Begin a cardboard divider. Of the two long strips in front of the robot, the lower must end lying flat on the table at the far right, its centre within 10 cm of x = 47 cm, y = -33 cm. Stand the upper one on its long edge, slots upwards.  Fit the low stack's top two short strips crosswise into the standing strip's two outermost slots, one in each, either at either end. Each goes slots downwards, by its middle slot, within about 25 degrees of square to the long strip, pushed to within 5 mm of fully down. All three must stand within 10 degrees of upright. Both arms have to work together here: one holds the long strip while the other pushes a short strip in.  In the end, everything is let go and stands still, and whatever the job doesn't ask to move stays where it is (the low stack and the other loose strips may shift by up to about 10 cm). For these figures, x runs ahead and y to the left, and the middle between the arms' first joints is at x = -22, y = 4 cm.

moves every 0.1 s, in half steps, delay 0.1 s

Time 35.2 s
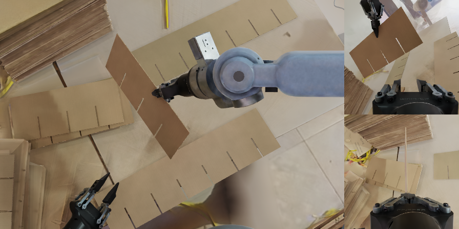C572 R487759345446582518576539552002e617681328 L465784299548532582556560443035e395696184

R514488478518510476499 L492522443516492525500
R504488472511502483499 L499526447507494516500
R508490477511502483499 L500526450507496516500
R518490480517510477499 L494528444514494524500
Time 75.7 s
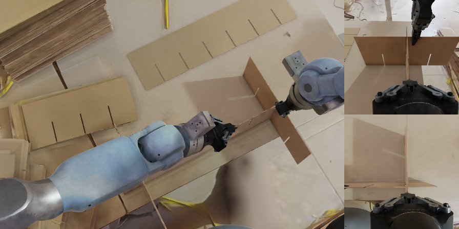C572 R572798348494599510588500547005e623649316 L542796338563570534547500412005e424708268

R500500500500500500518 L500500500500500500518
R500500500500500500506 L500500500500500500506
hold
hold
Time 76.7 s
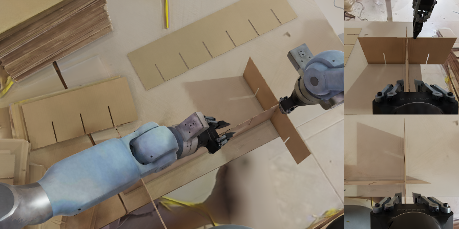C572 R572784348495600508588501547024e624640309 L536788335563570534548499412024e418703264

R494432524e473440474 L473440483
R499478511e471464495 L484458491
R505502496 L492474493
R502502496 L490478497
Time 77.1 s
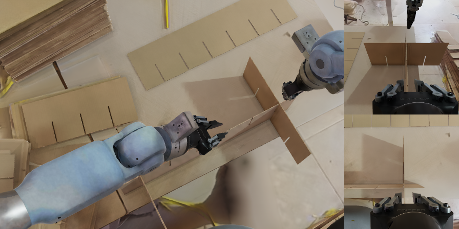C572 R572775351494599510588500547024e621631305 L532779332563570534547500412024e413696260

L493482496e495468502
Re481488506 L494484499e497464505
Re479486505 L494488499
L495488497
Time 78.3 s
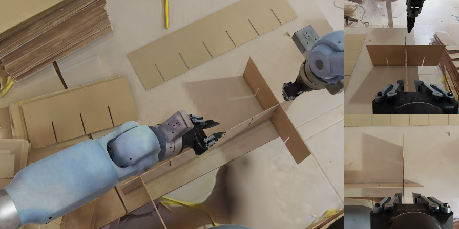C572 R572775351495599510588500547024e618629305 L530775331563570534547500412024e411689260

hold
hold
hold
hold
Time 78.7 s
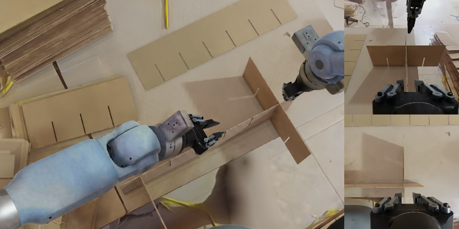C572 R572775351495599510588500547024e618629305 L530774331563570534547500412024e411689260

hold
hold
hold
hold
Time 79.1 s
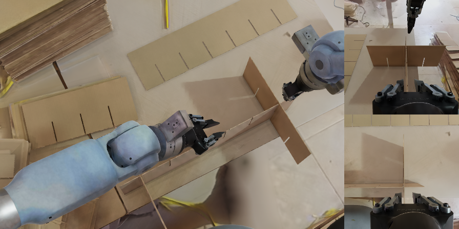C572 R571775351495599510588500547024e618629305 L530774331563570534547500412024e411689260

hold
hold
hold
hold
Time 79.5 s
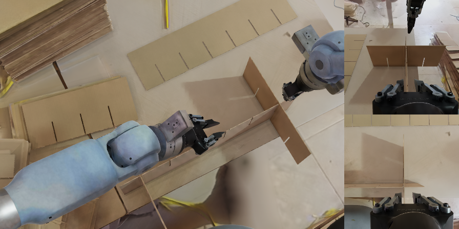C572 R571775351495599510588500547024e618629305 L530774331563570534547500412024e411689260

done
